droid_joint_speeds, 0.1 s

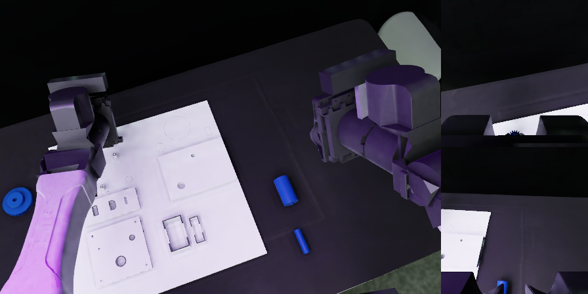R joints 0 72 73 -41 0 0, 340 -248 230, 76 1 -65, 0 -100 0, 28. L joints -16 131 107 -14 0 0, 587 89 82, 77 -21 -60, -26 -96 0, 12. Camera 157 10 761, 39 -16 -91, -40 -92 -1

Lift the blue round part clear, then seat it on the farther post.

[0.00, 0.00, 0.00, 0.00, 0.00, 0.00, 0.62, 0.00, 0.03, 0.09, -0.08, -0.01, 0.00, 1.00]
